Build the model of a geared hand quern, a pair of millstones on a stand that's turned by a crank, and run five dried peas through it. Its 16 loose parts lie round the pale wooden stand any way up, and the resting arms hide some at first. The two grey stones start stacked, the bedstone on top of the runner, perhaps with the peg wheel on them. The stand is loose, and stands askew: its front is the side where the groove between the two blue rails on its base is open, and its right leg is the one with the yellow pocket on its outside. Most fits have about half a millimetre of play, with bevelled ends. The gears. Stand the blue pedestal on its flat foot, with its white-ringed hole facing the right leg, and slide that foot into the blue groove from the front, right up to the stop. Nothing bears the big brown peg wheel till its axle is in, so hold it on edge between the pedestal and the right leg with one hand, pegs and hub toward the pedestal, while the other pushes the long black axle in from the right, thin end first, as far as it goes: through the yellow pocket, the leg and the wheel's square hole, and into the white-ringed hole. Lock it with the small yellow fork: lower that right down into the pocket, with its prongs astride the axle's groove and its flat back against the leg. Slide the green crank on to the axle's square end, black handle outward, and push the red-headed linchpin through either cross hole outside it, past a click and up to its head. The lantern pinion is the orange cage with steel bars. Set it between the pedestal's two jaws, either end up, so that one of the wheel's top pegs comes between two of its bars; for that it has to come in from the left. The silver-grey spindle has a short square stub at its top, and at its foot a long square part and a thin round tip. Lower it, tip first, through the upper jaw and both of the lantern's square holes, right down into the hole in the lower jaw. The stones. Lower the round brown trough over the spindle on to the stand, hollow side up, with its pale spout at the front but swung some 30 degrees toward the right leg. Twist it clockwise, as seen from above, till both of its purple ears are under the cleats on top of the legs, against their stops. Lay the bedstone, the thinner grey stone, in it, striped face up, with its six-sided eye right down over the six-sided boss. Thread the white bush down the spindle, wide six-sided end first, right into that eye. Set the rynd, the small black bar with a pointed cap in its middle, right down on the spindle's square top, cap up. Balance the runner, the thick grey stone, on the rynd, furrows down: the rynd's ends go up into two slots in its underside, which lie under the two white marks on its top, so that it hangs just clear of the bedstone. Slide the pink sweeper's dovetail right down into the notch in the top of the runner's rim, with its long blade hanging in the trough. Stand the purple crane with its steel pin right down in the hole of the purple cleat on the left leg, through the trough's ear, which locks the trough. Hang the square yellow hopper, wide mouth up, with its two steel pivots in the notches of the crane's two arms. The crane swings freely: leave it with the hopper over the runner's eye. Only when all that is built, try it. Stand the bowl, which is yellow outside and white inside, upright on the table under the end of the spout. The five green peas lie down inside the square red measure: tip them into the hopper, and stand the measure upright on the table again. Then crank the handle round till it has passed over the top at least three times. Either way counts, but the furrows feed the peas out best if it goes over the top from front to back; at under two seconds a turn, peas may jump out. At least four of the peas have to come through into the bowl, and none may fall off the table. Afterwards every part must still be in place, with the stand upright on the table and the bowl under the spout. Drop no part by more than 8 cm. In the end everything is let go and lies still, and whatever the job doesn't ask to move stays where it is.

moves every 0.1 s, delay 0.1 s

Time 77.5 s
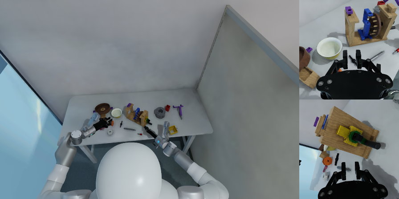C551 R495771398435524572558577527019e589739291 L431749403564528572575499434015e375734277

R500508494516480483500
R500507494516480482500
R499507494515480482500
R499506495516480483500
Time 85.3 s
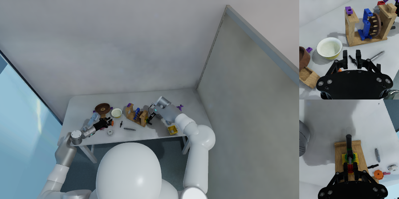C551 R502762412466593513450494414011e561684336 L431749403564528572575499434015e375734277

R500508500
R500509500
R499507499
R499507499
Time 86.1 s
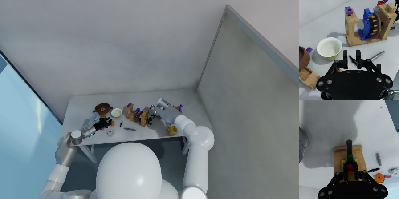C551 R502767412466593513449494414011e561686336 L431749403564528572575499434015e375734277

R500503500
hold
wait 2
R500501500500500500514
R500501500500500500508
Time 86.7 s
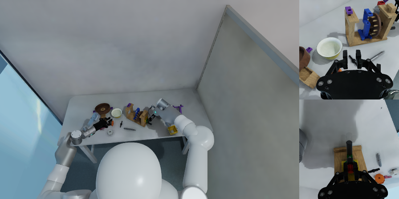C551 R502767412466593513449494414012e561686336 L431749403564528572575499434015e375734277

R500501500500500500505
hold
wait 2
R501497499 L498507501500495500500
R502494499 L496514502499490500500
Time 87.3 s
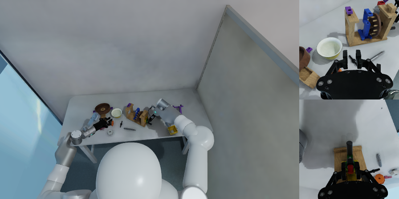C551 R502767412466593513450494414019e562685336 L430751404560529575578499438015e376736275

R507483500 L495528501498480500531
R512473501500501502500 L491538502498472501531
R520461507501503505500 L494544498497471501521
R525454511501504507500 L493543500497470500505
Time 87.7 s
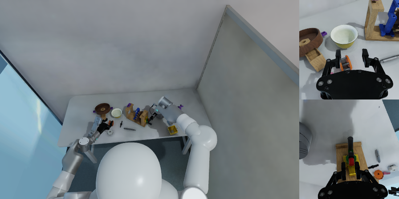C551 R508755413462592513448491415019e566681334 L424765406523532592597501475045e384744269

R527451515502504508500 L499532499498479499500
R528452517503504508500 L503523498498487499500
R523465513502504506500 L499511500499493500500
R516476509502503504500 L503505500
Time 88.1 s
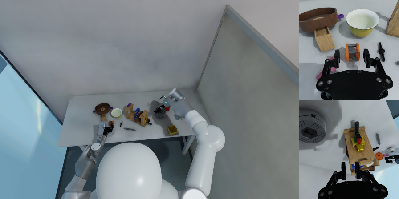C551 R517739419454587518445488417019e570676332 L424773405507533594600500492045e392751267

R507489504
R503495502
hold
hold
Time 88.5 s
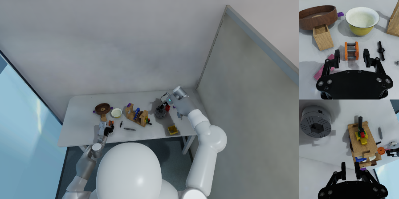C551 R518737420453586519445488418019e571675332 L424773406507533594600500492045e393751268

hold
L501501503
L501502506
L502504512
L503505516
L503504515
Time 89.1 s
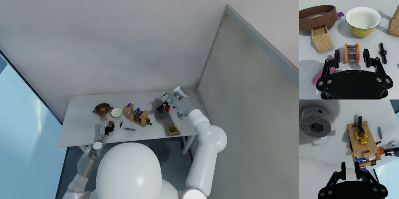C551 R518737420453586519445488418019e571675332 L424775410507534594600500493045e395752271

L502503513
L502502508
L501501505
L501501502500500499460
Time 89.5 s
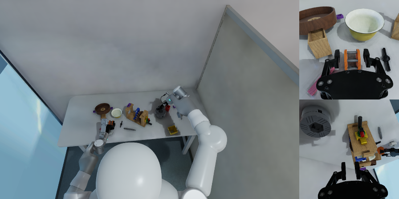C551 R518737420453586519445488418019e571675332 L424776413507534594600500493039e396752274

L501500501500500499460
L501499500500500500467
L500499500500500500472
L500499500500500500472
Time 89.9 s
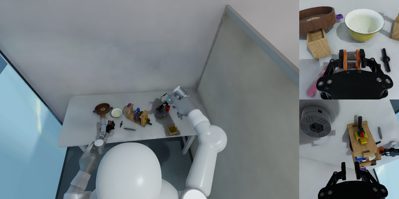C551 R518737420453586519445488418019e571675332 L424776414507534594600500493029e396752275

L500500500500500500472
L500496500
L500493500
L499483501
L498476501
L499475501
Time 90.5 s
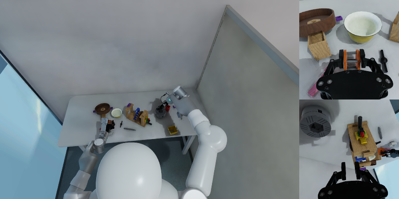C551 R518737420453586519445488418019e571675332 L425771413507534594600500492029e396752275

L499480501
L499489501
L498495501
hold
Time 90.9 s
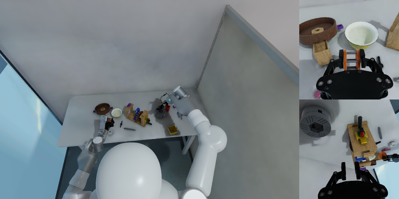C551 R518737420453586519445488418019e571675332 L425766414507534594600500492029e395751276

hold
hold
hold
R496501496499500505500 L506496498499503497490
R491501491498500510500 L512493496498507495490
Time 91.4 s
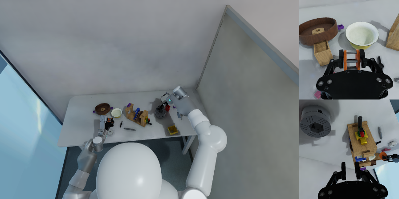C551 R517737419451585518445486418019e573677331 L426766413509534593600498491029e394750276

R484504483497500519523 L522484492496514491490
R476505476497500527523 L530478489495519486490
R475507472496501530516 L534471488495522484490
R473507470496500532500 L537472487494523484490
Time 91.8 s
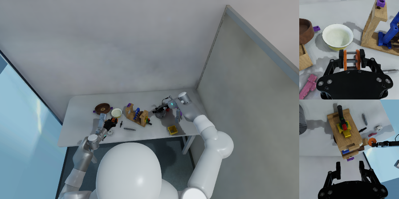C551 R508737409420558515456460419041e584687325 L442757408546535582589474462029e390747279

R473507469496500532500 L536471489494523484490
R474509469495500532500 L537472489494523483490
R473508469495500532500 L538473489494523483490
R473509469495500532500 L540474488494523483490
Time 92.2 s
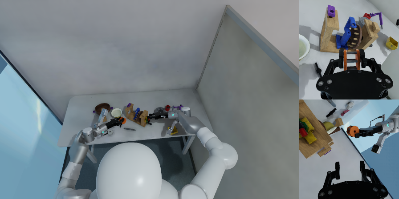C551 R497737398402515513481440423041e589703320 L458745402579525556560450438029e389742289

R475509470495500531500 L541473489494524483490
R475509471495500529500 L542474489493524483490
R480506478496500521500 L540475490494522484490
R486506485497500514500 L540477490494521485490
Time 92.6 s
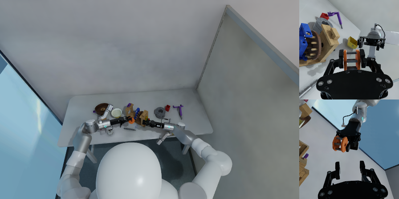C551 R489740388402482513502432427041e588714317 L473735397596508528526435429029e394738301

R494501493499500507500 L530484493496516489490
R497503497 L520489496497510493490
L509496499499504497490
L504499500
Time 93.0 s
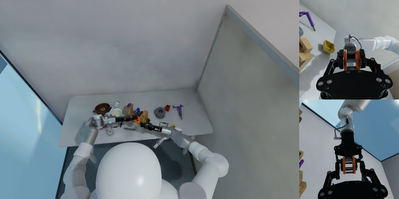C551 R488740386404477513507431428041e586718316 L482730395599497512506430429029e399734310

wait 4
R497499501
R494498502
R490496503
R489495503499499500500
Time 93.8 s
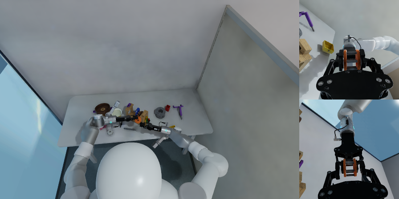C551 R485739387404477513507431428041e585719317 L482730395599497512506430429029e400734310

R490496503
R493497503
R494497502
R494497502
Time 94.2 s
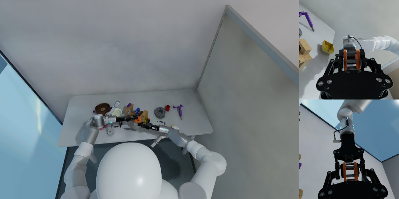C551 R482738388404477513507431428041e583719318 L482730395599497512506430429029e400734310

R492497501
R494498501
R496498501
R496498501
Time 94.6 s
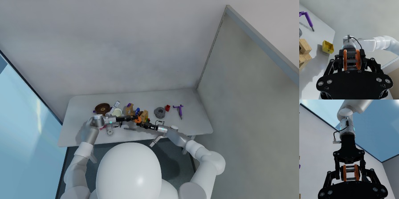C551 R480738388404477513507431428041e582719319 L482730395599497512506430429029e400734310

R497498501499500499460
R499498501499500500460
R500498500500500500471
R500499500500500500471
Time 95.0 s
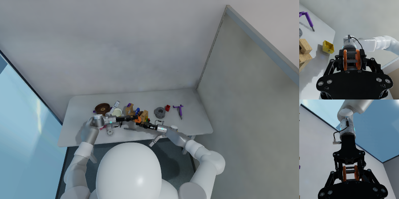C551 R480738388403478513507430428030e582718319 L482730395599497512507430429029e400734310

R500499500500500500471
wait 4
L500500500500500500514
L500501500500500500508
L500501500500500500505
hold
hold
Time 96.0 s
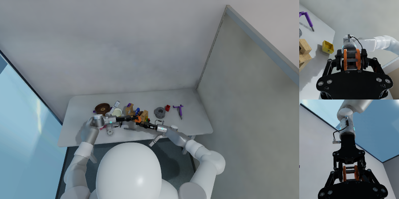C551 R480737388403477513507430428030e582718319 L482730395599497512506430429037e400734310

hold
L497500500
L493500499
L484501500500499502500
L478501501501498504500
R500502503498504501490 L478501506503494511500
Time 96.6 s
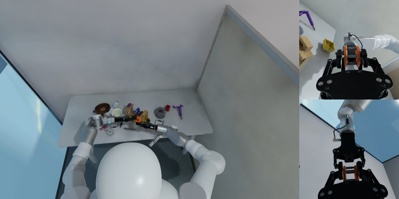C551 R480737388403478513507430428030e583719319 L477731395599500513509431429037e397733309

R500504507496508502490 L480501510505490517500
R497509513491515505490 L484500516508487522500
R494512520488521507490 L487503521509486525500e485490498
R487517522486522509490 L489504526510486525500e491488503
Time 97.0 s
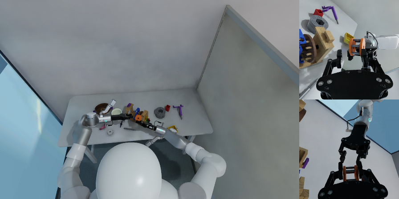C551 R479740395410476537495423437030e582723316 L470733402591528532542445428037e392731307

R483518526486524511490 L488507531511485525500
R477520527486524512490 L487511536510484525500
R476521528485524513490 L488513540509484524500
R478520528485524513490 L489514542507486523500
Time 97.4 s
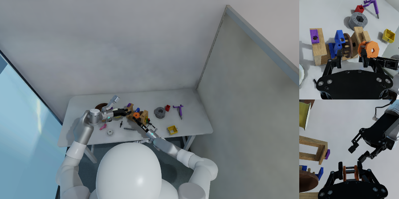C551 R470749409438475575489409461030e567735314 L462740419560555559577481439037e394727312

R480520527486524512490 L488516542504486522500e520485523
R483519524485525511490 L491512532502489516500
R485518521485525511490 L495507521501493511500
R489516517486523511490 L497504510500497505500
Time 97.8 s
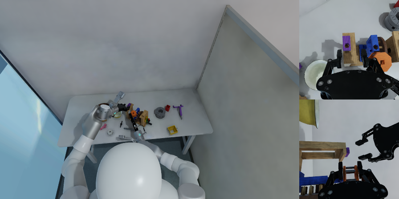C551 R463756419473487595495401485030e545742313 L459745431538564567587500451037e399724317

R493516515486523510490 L500500502
R497511510490517506490
R497507505493510504490 Le494494501
R502504504497506502490 Le494494501
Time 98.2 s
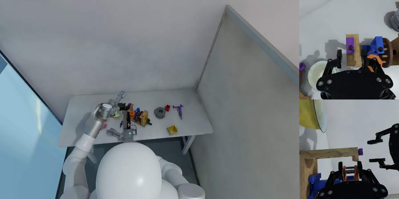C551 R462761423495499600501400499030e528742312 L459745431538564567587500451037e400723319

L497500502
hold
hold
hold
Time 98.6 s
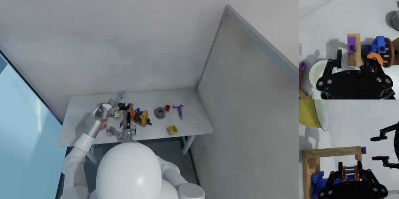C551 R462761423496499600502400499030e526741312 L458745432538564567587500451037e399722319

hold
hold
hold
hold
